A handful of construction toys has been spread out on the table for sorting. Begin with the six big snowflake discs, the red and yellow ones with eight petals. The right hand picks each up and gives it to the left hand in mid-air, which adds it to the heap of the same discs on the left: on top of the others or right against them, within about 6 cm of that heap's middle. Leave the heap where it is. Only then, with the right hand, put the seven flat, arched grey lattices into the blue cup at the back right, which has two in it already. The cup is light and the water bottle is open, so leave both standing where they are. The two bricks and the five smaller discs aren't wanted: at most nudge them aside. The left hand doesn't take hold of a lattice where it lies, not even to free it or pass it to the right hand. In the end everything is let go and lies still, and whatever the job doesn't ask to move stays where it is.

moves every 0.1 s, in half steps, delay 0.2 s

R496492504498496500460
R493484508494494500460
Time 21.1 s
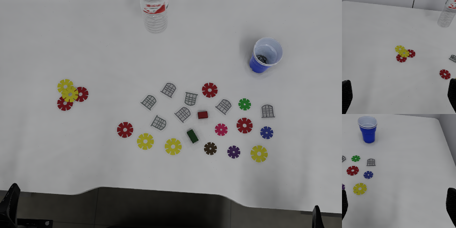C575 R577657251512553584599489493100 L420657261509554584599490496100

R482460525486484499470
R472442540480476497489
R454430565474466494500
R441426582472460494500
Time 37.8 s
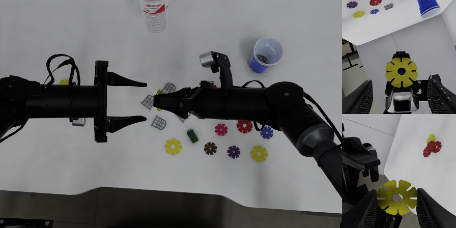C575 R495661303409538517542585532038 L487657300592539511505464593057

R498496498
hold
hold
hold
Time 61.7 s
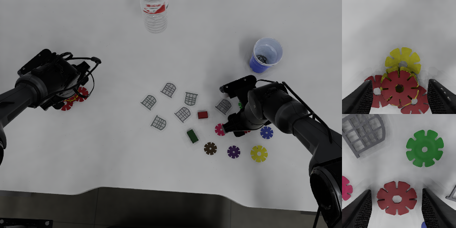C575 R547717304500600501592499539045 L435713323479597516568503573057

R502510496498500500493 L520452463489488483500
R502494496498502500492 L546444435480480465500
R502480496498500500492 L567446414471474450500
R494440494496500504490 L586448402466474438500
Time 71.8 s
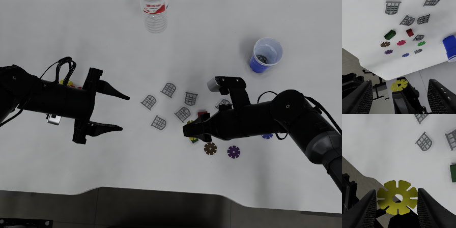C575 R509679294427568505567570523040 L477671299577563501522472593057

R442406538521504545490 L548440505506492464500
R460428527516502533490 L542470497505498480500
R475454512509500521490 L526488496503500490500
R482470501507496514490 L514496497
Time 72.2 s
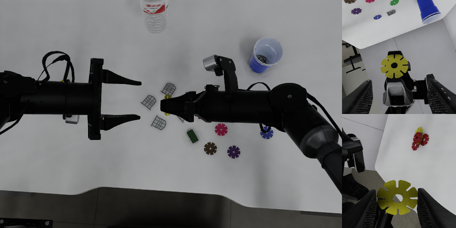C575 R499664303412544516547584529040 L485658301591541509506464593057

R486476497504494508490 L506498498
R486480495504494506490 L506500496
R486480495504494506490 L506500496
R488482493504494506490 L504500496
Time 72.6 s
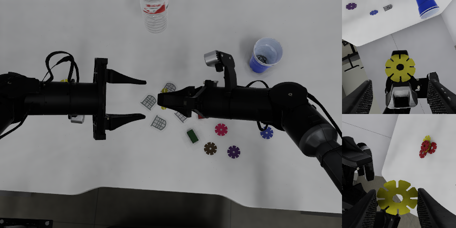C575 R498662304410539518543585530040 L487657301591539510506463593057

R490486495504496506490
R494490496
R496494500
hold
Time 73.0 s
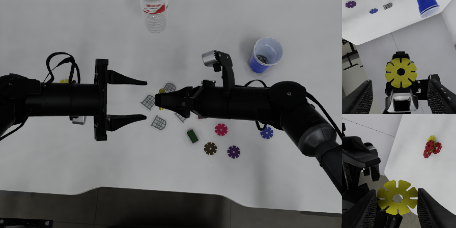C575 R496660304409537517541586532040 L487657301592538510505463593057

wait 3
L506500500
L510500501
L520504507
L531506512
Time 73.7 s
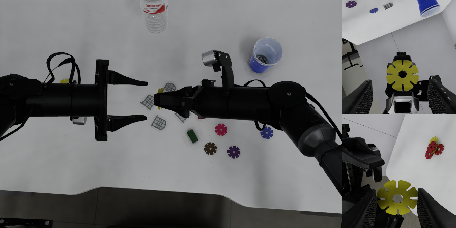C575 R496660304408537517540586532040 L488657301592538510505463593057

L537506516
L537506518
L529502516
L521500515
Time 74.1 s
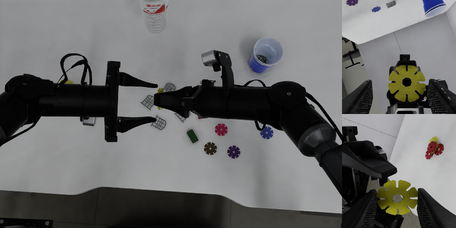C575 R496660304408537517540586532040 L493659300592538508507465593057

L511496513504496500477
L505494512504498500477
L503494510504498500488
L504496504504500502494
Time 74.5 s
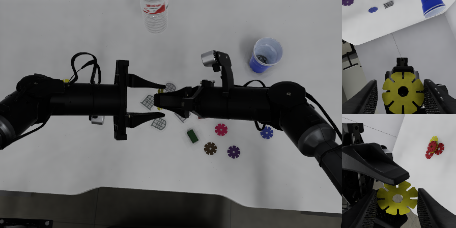C575 R496660303408537517540586532040 L496660302592538510505464593044

R502498502500502500514 L504496504502502502494
R502498502500502500512 L502496504502500500494
R510496499500500500507 L490492501502500500504
R516494497 L474490500
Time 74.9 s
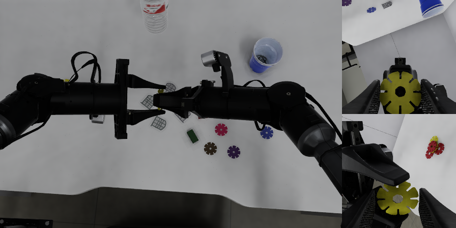C575 R496660303408536517540586532047 L496660302592538510505464593041

R532506492495498490500 L449518491497506516500
R549520487491496483500 L429546480494512532500
R567552486484494465500 L418590475491518553500
R575574485481492453500 L414620477492522569500
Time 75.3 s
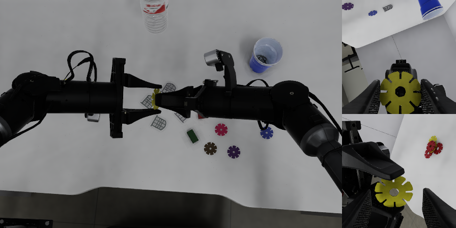C575 R498660303409538516542585531050 L493662302590542508508464593041

R586588491480494445500 L403630490495524576500
R594596496478496441500 L392634505497522582500
R603596506478500439494 L377624524505518584500
R609592509480504437494 L368612538511516583500
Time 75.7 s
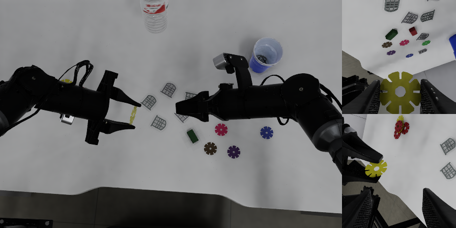C575 R509670302421560509560576526050 L479680298569572495533475591041

R617580515484508437500 L363594555517518583500
R621572518488510439500 L360580569523518581500
R628562526492514438500 L361562585529520580500
R630554532496516440500 L364550599535522578500
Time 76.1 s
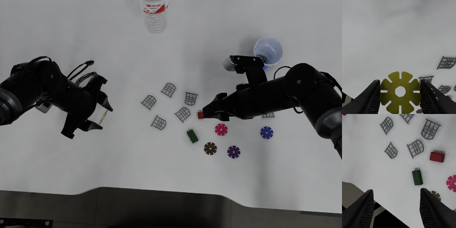C575 R526684303445583502582554520045 L459698303529595492552492585041

R633546538500516442500 L388542597534522566500
R635542540502516442500 L410540592531522552500
R625550542505516448500 L448536561522514531500
R615560543507516451500 L474530536513508515500
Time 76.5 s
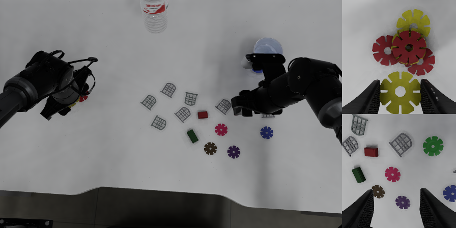C575 R545692307474597501596526513045 L439708316488599506564503577041

R580568531508512467500 L491516519508502505518
R549570521507508480500 L495506508504500502518
R527558508505504490500 L496502504504500500510
R514544503 L496500504
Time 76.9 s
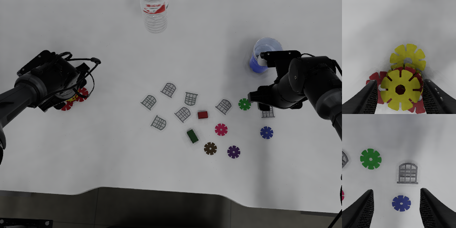C575 R559701313497600505600503507045 L435713322479597513568505573051

R512526501 L496500504
R512514501 L494500500
R510508499 L494500500
R510508499 L494500500
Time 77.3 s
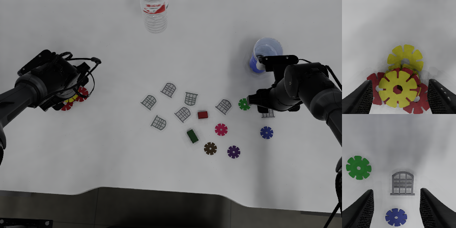C575 R561707313499600506600501507045 L435713322480597514568504573057

R510508499 L496498500
R510508499
R510506499
R508504499
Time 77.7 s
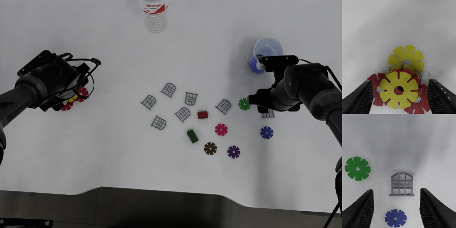C575 R561707313499600506600501507045 L435713322479597514568504573057

R504502500
hold
hold
hold
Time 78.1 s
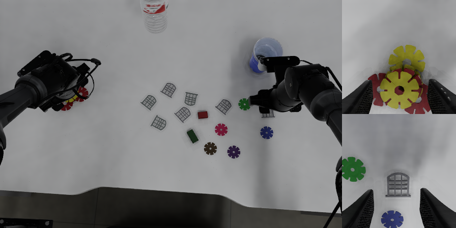C575 R562708313500600506600500506045 L435713322479597514568504573057

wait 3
R500518498 L500492500
R502534498 L500484500
R502546498 L496460494500504500500
R502548500 L493442486500508500500
R502536502 L484428463496518500500
R502526502 L476424441494526500500
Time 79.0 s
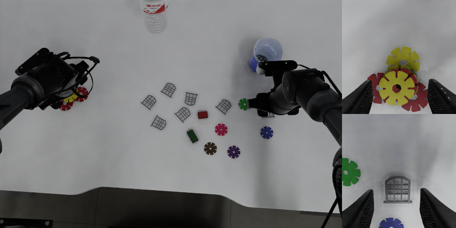C575 R562714312500600506600500506045 L435709323480596517569501572057

R500512502500502500493 L469428426492534501500
R500508502500502500493 L469434418492538501500
R498508502500500500479 L468444410494542500500
R496508502500500502482 L470452406496544500500
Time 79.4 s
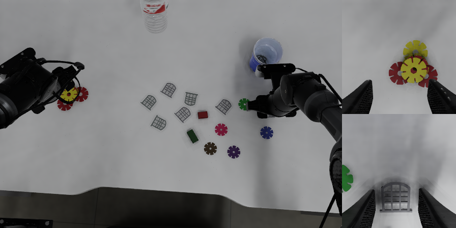C575 R563717312500600506600499505041 L431695315483596520580501561057

R496508500500500502491 L474464409496542500500
R496508500500500502492 L481472417496538500500
R496496500500500500492 L488484439496528500500
R496482500 L493492454496520500500
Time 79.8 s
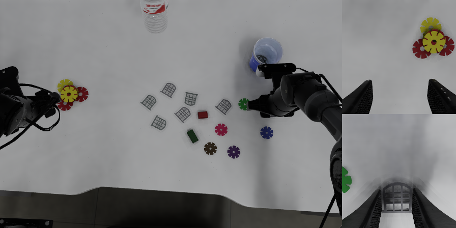C575 R563717313501600506600499505030 L425687300488596524592501540057

R496450506 L498498474496512500500
R495416512 L501502486496506500500
R492380539502498502490 L501502492
R490362561 L502502494
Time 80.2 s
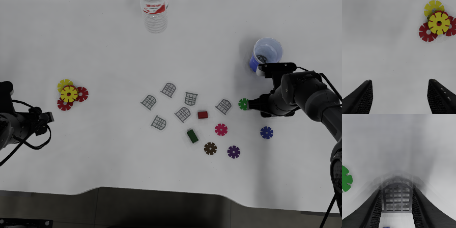C575 R563714313501600506600499505030 L423685294490596524595503530057

R485370585508496501490 L502502494
R482384599512494503490 L502502494
R480428601514492503490 L502502496
R480466599514492503490
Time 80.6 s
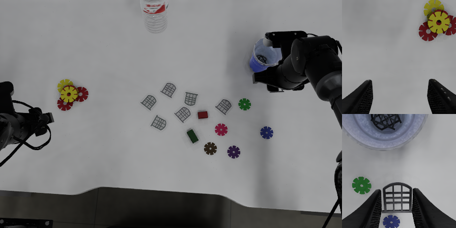C575 R563695326501599510600499505030 L423685293490596524596503529057

R483490573510494501490
R485496549506494502490
R487492523502496502490
R489490509
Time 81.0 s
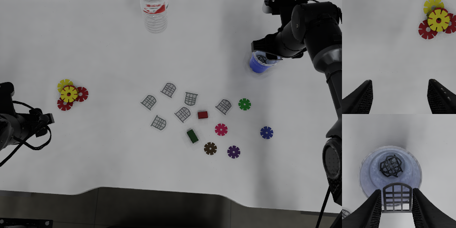C575 R561690341500598518600499507030 L424685293490597524596502529057

R490488501
R490488499
R490486499
R490486499
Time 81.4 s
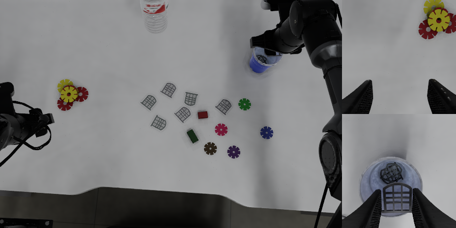C575 R561691343500598518600499507030 L424685293490597523596502529057

R492490499
R494492498
R496492500
R498494502
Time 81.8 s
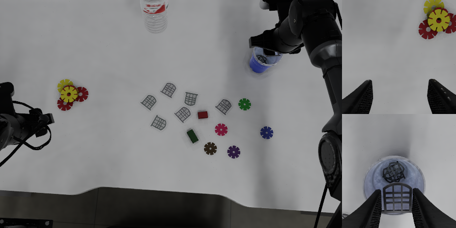C575 R560690343499598517600499508030 L424685293490597523596502529057

R500494502
R500496500
R500496500
hold
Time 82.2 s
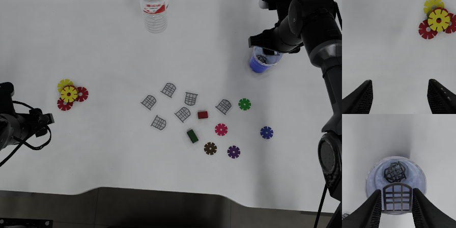C575 R559690343499598518600500509030 L424685293490597523596502529057

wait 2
R500506500
R500512500496498500490
R498528502492498499490
R498544502486498499490
R498558500484500497490
R498562498484500497490
R500550498488500499490
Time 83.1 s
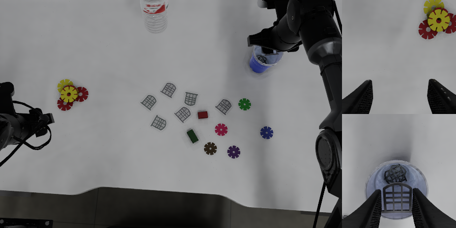C575 R559692344499599515600500509030 L424685293490597523596502529057

R500538500490500499490
R502524500494500498514
R502516500496500498506
R504512498
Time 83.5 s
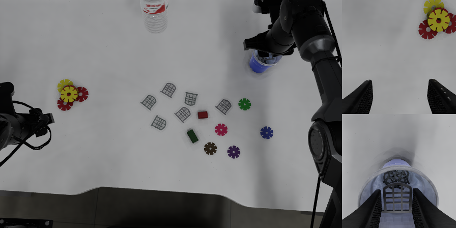C575 R559699344499600510600500510031 L424685293490597523596502529057

R502512498
R502500498500500500500
R502488498504502500500
R502462498510500501500
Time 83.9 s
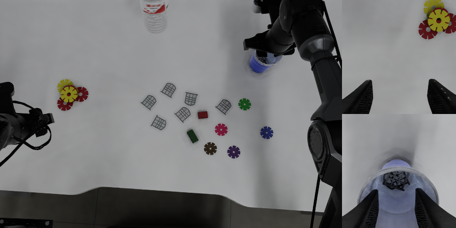C575 R559699344499600510600500510035 L424685293490597523596502529057

R502436498516500501500
R479424479514522505509
R455424457511542511509
R429468428497566514505
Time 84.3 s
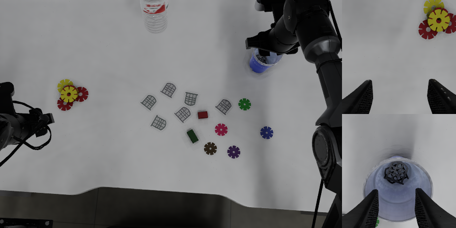C575 R559692343499599513600500509037 L424685293490597523596502529057

R416510411487580515500
R414560403479584511500
R418590403476586508500
R435602420480572503500
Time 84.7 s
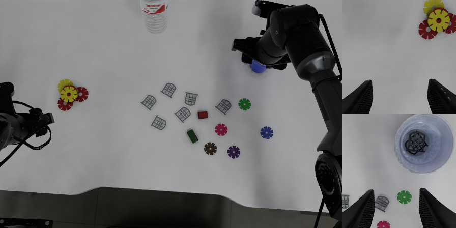C575 R548687331498599512597505475044 L424685293490597523596502529057

R452604435484560501500
R474586464492536501500
R489570483496520500500
R498542496500508500500
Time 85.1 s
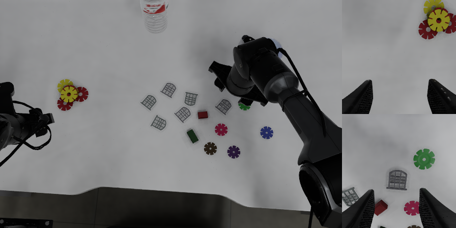C575 R537701318500600501581501441044 L424685293490597523596502529057

R500524498
R502516496
R502514496
R502512496
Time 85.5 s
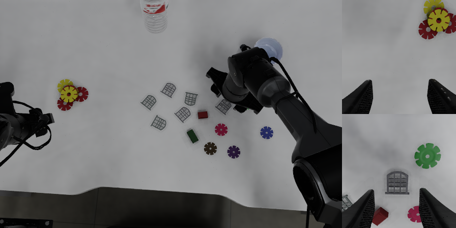C575 R536707317500600501578501437044 L424685293490597523596502529057

R502512496
R502510496
R500508498
hold
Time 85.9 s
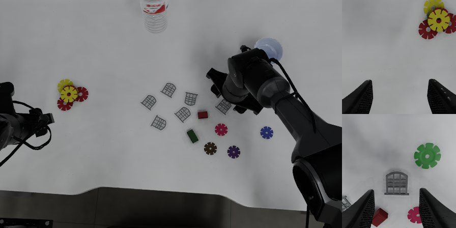C575 R536707316500600501577501437044 L424685293490597523596502529057

hold
hold
hold
R496516500
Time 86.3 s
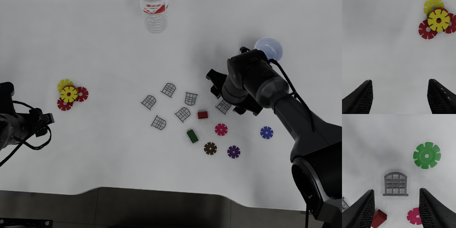C575 R536708316500600500577500436044 L424685293490597523596502529057

R494532500
R494546500
R496550500
R498538500
R500526500
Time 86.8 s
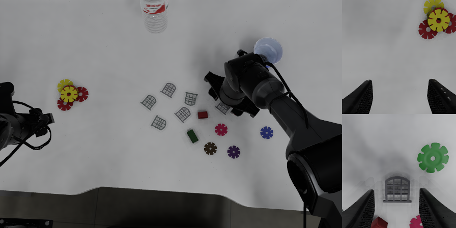C575 R536714316500600500577500436044 L424685293490597523596502529057

R500512500500500500494
R500508500500500500494
R500508500500500500479
R500508500500500500482
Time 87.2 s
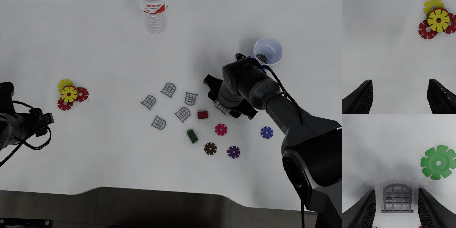C575 R535717316500600500577500436040 L424685293490597523596502529057

R500508500500500500491
R500508500500500500492
R500492500500500500492
R500476500
R507438510502494500490
R511398521504488502490
R533366550510466501490
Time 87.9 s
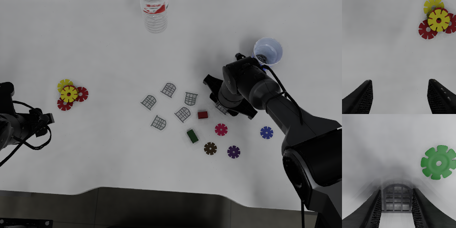C575 R536716316500600500577500436029 L424685293490597523596502529057

R555356573516446499490
R584376587520428495490
R598398592521416491490
R600436586519416487490
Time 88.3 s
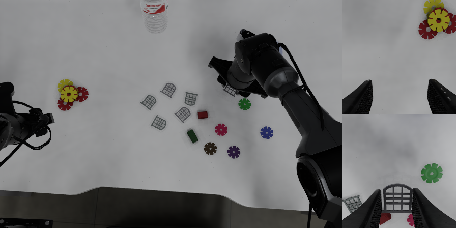C575 R539698325498600506588505453029 L424685293490597523596502529057

R595466578519420485490
R574492555511440485490
R554498537507458488490
R531494522506478494490
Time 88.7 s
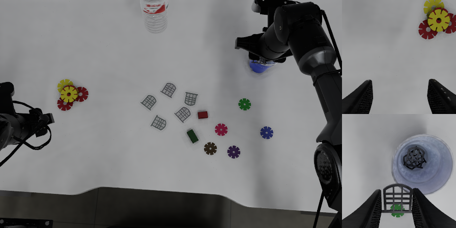C575 R553689339497599516600503496029 L424685293490597523596502529057

R519490515506488496490
R513488511506494498490
R511488509
R510488507
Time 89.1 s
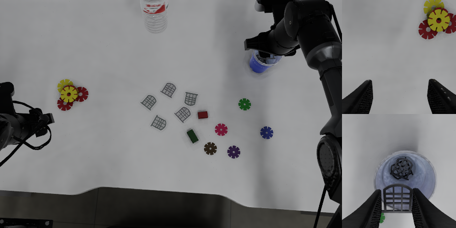C575 R557690342498599517600501509029 L424685293490597523596502529057

R510488507
R510490505
R506490506
R504492504
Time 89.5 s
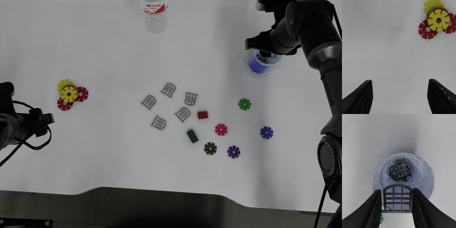C575 R558690342498598518600501510029 L424685293490597523596502529057

R502494502
R500496500
hold
hold
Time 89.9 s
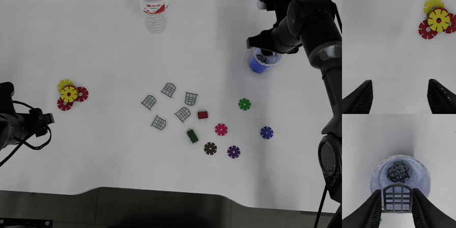C575 R558689343498598518599500510029 L424685293490597523596502529057

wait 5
R500506500498502500490
R502512502496502498490
R504528506492502499490
R504544508488502499490
R504558502484502499490
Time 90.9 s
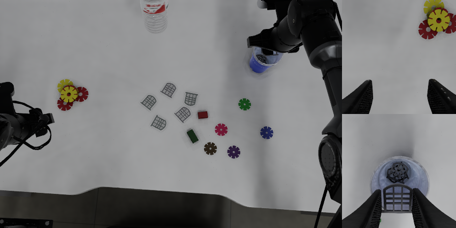C575 R558689344498598519599500510029 L424685293490597523596502529057

R506562498484502499490
R504550496488502499490
R504540496490502501490
R502524496494502500514
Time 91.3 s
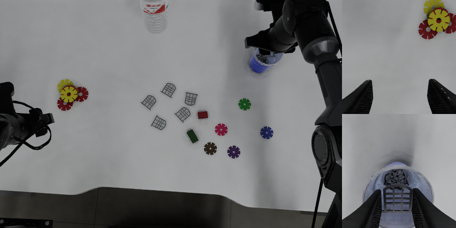C575 R559696345499599514599499510029 L424685293490597523596502529057

R502516498496502500505
R502512498
R502512498
R502500496
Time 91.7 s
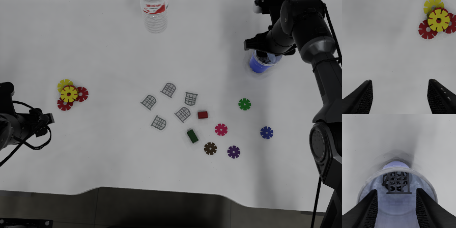C575 R559698345499599512600499510036 L424685293490597523596502529057

R502488496500502500500
R502462494504502502500
R502436494508502501500
R469424478510506503511
